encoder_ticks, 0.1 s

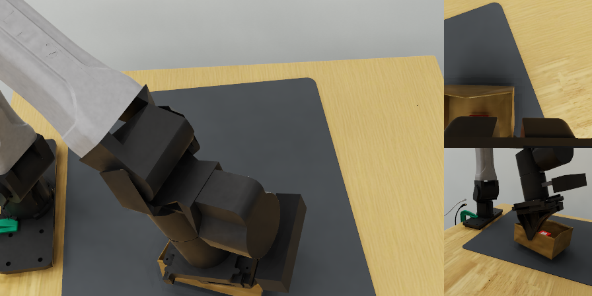R joints -36 83 50 -36 -4 -11, 224 -155 55, 33 -14 -93, -40 -92 0, 2. Camera 211 -398 683, 8 56 -83, 99 -14 0
1641,2996,2613,1642,1998,1919,2

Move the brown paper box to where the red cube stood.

1634,3002,2589,1652,1999,1924,0
